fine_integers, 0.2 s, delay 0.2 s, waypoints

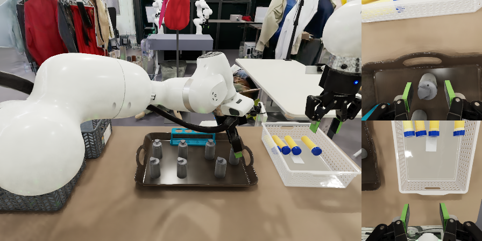R 498 -400 208, -1 1 -100, -1 -100 -1, 54. L 586 -192 65, 0 -34 -94, -100 -1 1, 54. Camera -17 0 532, 86 0 -51, 1 -100 0
49799,-40017,20752,-31345,128,126,5418,58598,-19157,6466,20470,-20169,3508,5372

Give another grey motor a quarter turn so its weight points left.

49802,-40015,20761,-31343,130,140,5401,58586,-19069,5944,20451,-20141,3404,4961
